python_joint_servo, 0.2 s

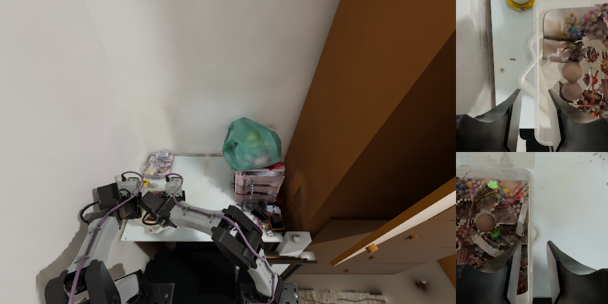R joints 62 115 89 -35 44 50, 303 134 102, 77 -2 -64, 0 -100 3, 30. L joints 22 68 40 -21 15 17, 288 308 98, 68 0 -74, -1 -100 -1, 31. Camera -99 -61 866, 69 -1 -73, 0 -100 2
right.servo_j([1.084, 2.015, 1.551, -0.606, 0.764, 0.867])
right.gripper.move(0.030)
left.servo_j([0.380, 1.189, 0.696, -0.370, 0.255, 0.291])
left.gripper.move(0.031)

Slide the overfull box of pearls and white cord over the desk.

right.servo_j([1.084, 1.988, 1.528, -0.590, 0.762, 0.862])
right.gripper.move(0.031)
left.servo_j([0.391, 1.179, 0.717, -0.385, 0.268, 0.283])
